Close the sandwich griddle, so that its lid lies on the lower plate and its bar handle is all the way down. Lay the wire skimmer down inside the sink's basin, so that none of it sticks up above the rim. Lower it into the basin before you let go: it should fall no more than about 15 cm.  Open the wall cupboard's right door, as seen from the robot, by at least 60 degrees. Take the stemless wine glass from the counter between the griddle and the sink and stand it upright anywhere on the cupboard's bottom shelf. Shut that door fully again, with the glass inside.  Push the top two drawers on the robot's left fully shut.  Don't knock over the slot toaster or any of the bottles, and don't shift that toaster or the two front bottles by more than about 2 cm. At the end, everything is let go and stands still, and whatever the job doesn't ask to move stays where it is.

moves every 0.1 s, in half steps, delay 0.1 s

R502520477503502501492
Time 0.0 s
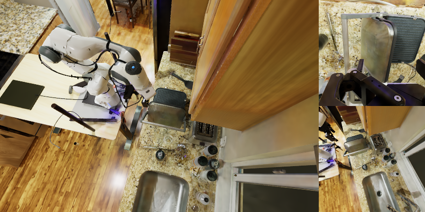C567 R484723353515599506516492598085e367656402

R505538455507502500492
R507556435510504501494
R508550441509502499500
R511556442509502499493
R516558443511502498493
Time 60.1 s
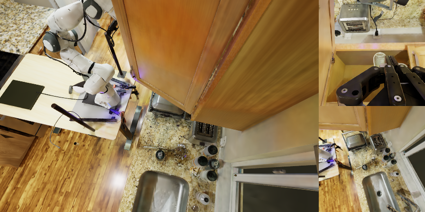C567 R482659411566573480528501596000e344684439

R429506480496476500500
R420504474496474500500
R438506480497478499500
R437506478496476498500
R435506472494474499500
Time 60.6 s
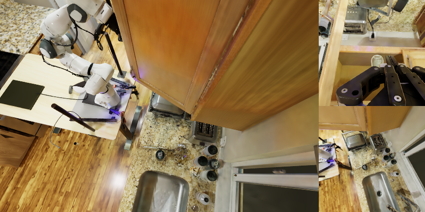C567 R466657406568573488518500598000e335690434

R427506465494472499500
R444506474494476499500
R445506468496474498500
R445508461496472498500
R439508451496470498500
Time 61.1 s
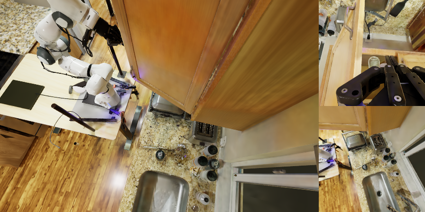C567 R453657399569572496506500600000e329695427

R455508462496474498500
R465506456496468498500
R472506447496464498500
R474506436496460498500
R496504429498456497500
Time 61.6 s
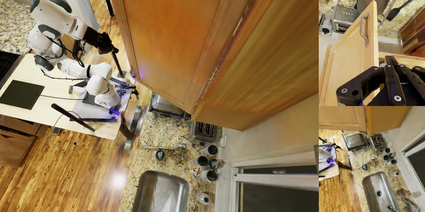C567 R445657389570572505493500600000e325697419

R519500427500454496500
R535498431498456497500
R551494442496462498500
R560490456496470498500
R559486466495476496500
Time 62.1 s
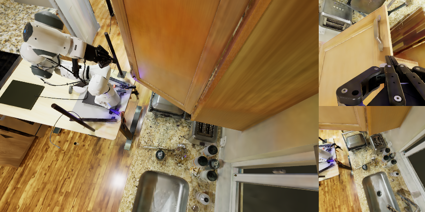C567 R445660376568570523471497596000e323694405

R556482472492482495500
R548482475492486495500
R543482478494488494500
R540482480493488493500
R539484483495488491500
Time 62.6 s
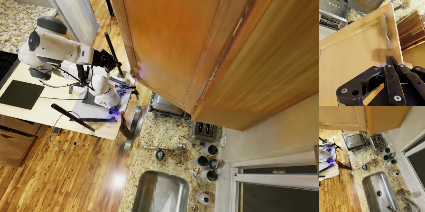C567 R451660371565571529463497593000e326688398

R539484483495488491500
R540484485496490493500
R535484488496490493500
R531484490494492494500
R526484493493494493500
